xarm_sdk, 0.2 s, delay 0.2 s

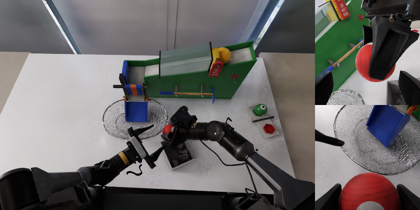R 246 -15 186, 24 64 -73, 79 -56 -23, 65. L 215 33 198, 65 -75 -13, -74 -58 -34, 82. Camera 3 0 875, 46 5 -89, 6 -100 -2
right.set_servo_cartesian([246.1, -15.4, 186.3, -162.4, -39.7, 43.0])
right.set_gripper_position(555)
left.set_servo_cartesian([214.8, 32.7, 197.7, -111.6, -68.6, -118.8])
left.set_gripper_position(699)

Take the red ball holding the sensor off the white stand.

right.set_servo_cartesian([252.6, -12.0, 193.0, -162.3, -41.2, 42.0])
right.set_gripper_position(455)
left.set_servo_cartesian([214.8, 32.7, 197.6, -111.7, -68.6, -118.8])
left.set_gripper_position(703)
